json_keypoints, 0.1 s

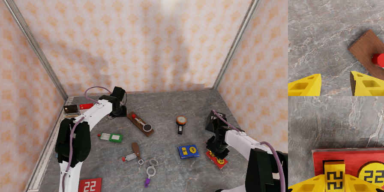R 241 -378 35, 7 -15 -99, -87 -49 1, 22. L 499 131 79, 40 -5 -92, -2 -100 5, 33. Camera -49 8 800, 69 -3 -72, -6 -100 -1
{"right": {"points": [232.3, -359.7, 153.7, 259.1, -367.3, 35.1, 222.8, -388.0, 35.6]}, "left": {"points": [450.9, 137.3, 189.0, 498.1, 104.0, 80.4, 499.3, 157.4, 77.7]}}

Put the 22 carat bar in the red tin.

{"right": {"points": [232.5, -359.8, 150.2, 257.5, -368.7, 31.8, 226.2, -386.8, 32.1]}, "left": {"points": [451.0, 137.2, 188.9, 498.1, 104.3, 80.3, 499.3, 157.0, 77.7]}}
